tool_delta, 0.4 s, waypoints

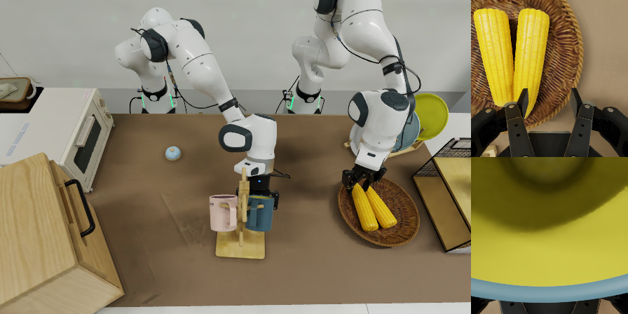R 88 854 364, -4 77 -64, -100 0 6, 73. L 432 792 444, 4 97 -22, -98 0 -19, 57. Camera 892, 2 81 59, 100 -2 0

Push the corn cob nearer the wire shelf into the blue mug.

R470502414500500500501 L507437507500500500501
